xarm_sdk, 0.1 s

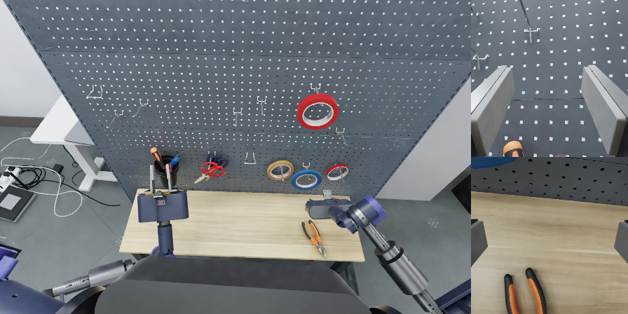R 498 -303 170, 66 -5 -75, 5 -99 11, 80. L 464 277 388, 76 11 64, 14 -99 1, 44. Camera -39 -3 1092, 62 4 -78, 6 -100 -1
right.set_servo_cartesian([498.5, -303.2, 169.8, 171.8, -40.4, 8.2])
right.set_gripper_position(756)
left.set_servo_cartesian([463.7, 277.3, 387.8, 0.8, -50.1, -172.4])
left.set_gripper_position(417)

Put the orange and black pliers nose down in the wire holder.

right.set_servo_cartesian([476.4, -305.3, 109.0, 172.7, -24.8, 12.2])
right.set_gripper_position(755)
left.set_servo_cartesian([463.7, 277.3, 387.9, 0.8, -50.1, -172.4])
left.set_gripper_position(414)
